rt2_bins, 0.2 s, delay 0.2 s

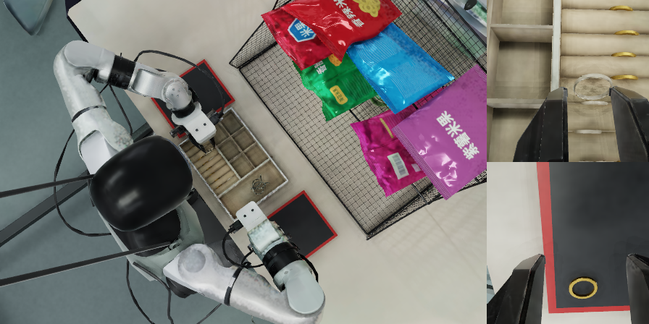R 148 -181 45, 4 -7 -100, 100 -3 5, 36. L 171 77 54, -2 -68 -73, -100 0 3, 18. Camera 74 -173 1220, 12 15 -98, 79 -61 0

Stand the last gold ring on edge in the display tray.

0 128 122 126 119 127 128 139 128 125 126 118 126 128 215
